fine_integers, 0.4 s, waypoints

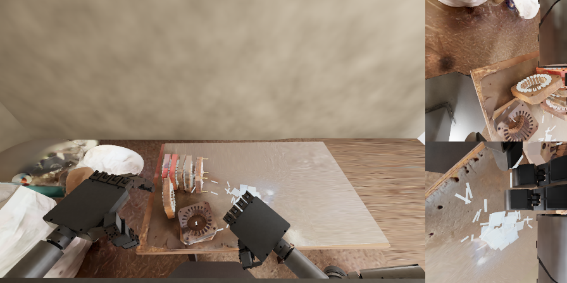R 278 -104 94, 29 -11 -95, -96 -3 -29, 10, tips -109 -59 135, -101 -69 131, -75 -82 131, -51 -80 42, -34 -101 43. L 251 230 228, -8 -12 -99, 91 41 -12, 131, tips -106 20 158, -179 163 137, -155 185 138, -47 84 40, -28 103 41. Base. Camera 33 -1 758, 72 0 -70, 0 -100 1
27763,-10387,9427,-21248,20925,-4287,971,-10929,-5911,13524,-10124,-6938,13116,-7475,-8214,13066,-5130,-7994,4214,-3422,-10088,4277,25097,23026,22774,-16933,-26272,2250,13140,-10590,2011,15804,-17880,16323,13673,-15525,18497,13752,-4699,8384,4000,-2849,10347,4059,0,0,0

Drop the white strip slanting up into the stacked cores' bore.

31540,-187,7760,-22317,20214,-2224,882,-10928,-5911,13524,-10151,-6962,13108,-7462,-8199,13055,-5153,-8008,4161,-3429,-10092,4254,25115,23024,22780,-16916,-26288,2230,12988,-10580,1990,15809,-17898,16342,13672,-15545,18518,13741,-4734,8412,3911,-2867,10359,3998,1,1,-5
